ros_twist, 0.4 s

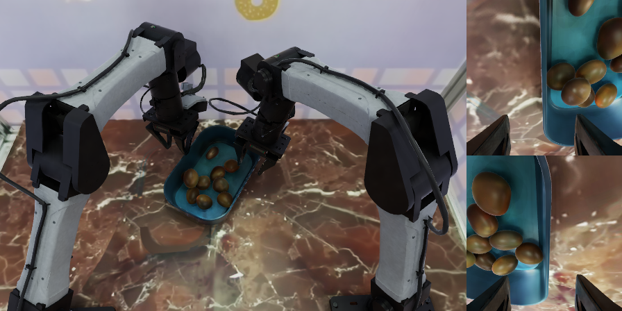R 294 -69 101, -20 26 -94, -49 -86 -13, 47. L 350 96 101, -24 -4 -97, -50 -85 16, 47. Camera -81 -6 709, 55 -3 -83, -4 -100 1

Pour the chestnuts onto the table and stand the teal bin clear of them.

right_twist: {linear: {x: 0.008, y: 0.012, z: -0.081}, angular: {x: 0.08, y: 0.15, z: 0.02}}
right_gripper: {position: 0.047}
left_twist: {linear: {x: -0.001, y: -0.020, z: -0.091}, angular: {x: 0.05, y: 0.10, z: -0.04}}
left_gripper: {position: 0.048}
